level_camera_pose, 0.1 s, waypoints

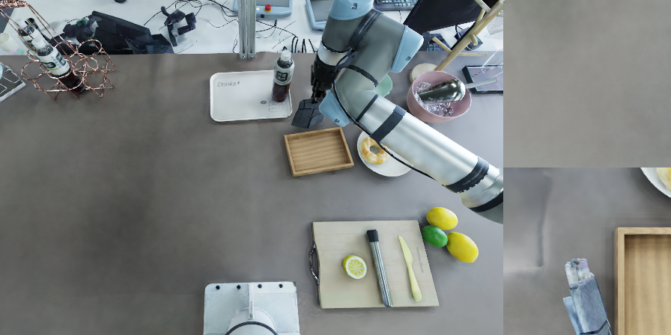R 201 650 481, 0 100 -1, 18 -1 -98, 9. L -846 582 271, -11 99 -1, 99 11 1, 88. Camera 810, 0 93 36, 100 0 0
R550663370500600499518499402009 L289646318489599499599511501088

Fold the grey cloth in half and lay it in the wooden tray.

R553670354501600499517499402000
